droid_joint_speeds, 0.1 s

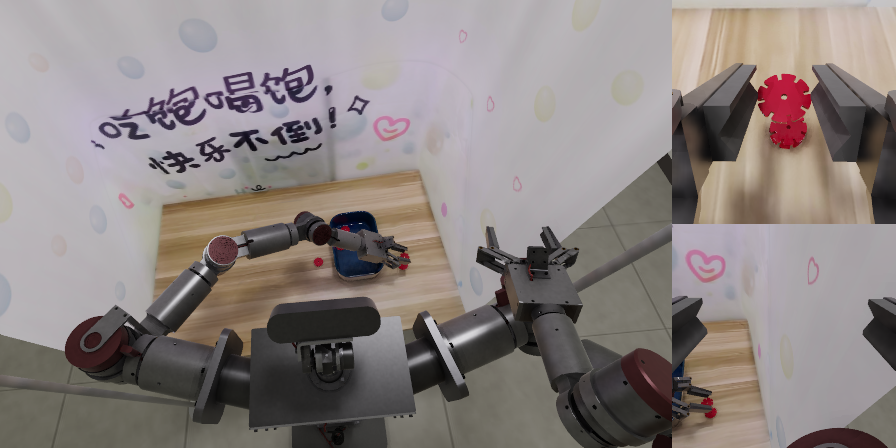R joints 132 84 -32 -83 145 112 61, 144 -366 569, 88 -24 -42, -19 -97 17, 82. L joints 5 110 24 -34 39 -26 -137, 318 -263 81, 4 -75 -66, -100 -5 0, 31. Camera -141 -13 1171, 48 -3 -88, -9 -100 -1

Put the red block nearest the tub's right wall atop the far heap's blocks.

[0.00, 0.00, 0.00, 0.00, 0.00, 0.00, 0.00, 0.00, 0.30, 0.16, 0.01, 0.31, -0.09, 0.02, 0.30, 0.63]
